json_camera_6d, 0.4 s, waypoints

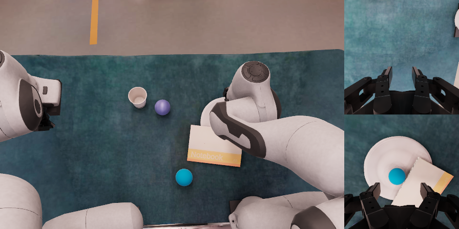R 211 -3 1066, 1 32 95, 35 89 -30, 70. L -365 9 899, 0 34 94, 6 94 -34, 36. Camera 1151, 0 -31 -95
{"right": {"position": [0.211, -0.003, 1.066], "rotation": [0.939, -0.329, 0.106, 0.345, 0.888, -0.304], "gripper": 0.070}, "left": {"position": [-0.365, 0.009, 0.899], "rotation": [0.998, -0.058, 0.022, 0.063, 0.937, -0.343], "gripper": 0.036}}

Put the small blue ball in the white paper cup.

{"right": {"position": [0.199, 0.002, 1.103], "rotation": [0.919, -0.376, 0.120, 0.394, 0.871, -0.293], "gripper": 0.070}, "left": {"position": [-0.365, 0.010, 0.899], "rotation": [0.998, -0.059, 0.023, 0.063, 0.937, -0.344], "gripper": 0.036}}
